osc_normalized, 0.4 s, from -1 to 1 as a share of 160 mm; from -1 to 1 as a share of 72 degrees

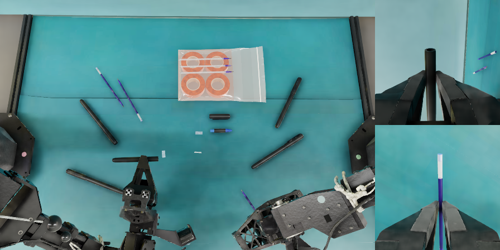R -143 -153 49, 1 -4 -100, -55 83 -4, 2. L -30 93 105, 99 -12 1, 2 3 -100, 8. Camera -167 7 801, 30 0 -95, 1 -100 0

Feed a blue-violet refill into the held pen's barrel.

[0.187, 0.081, 0.070, 0.000, -0.009, -0.477, 1.00, 0.000, 0.000, 0.000, 0.000, 0.000, 0.000, 1.00]
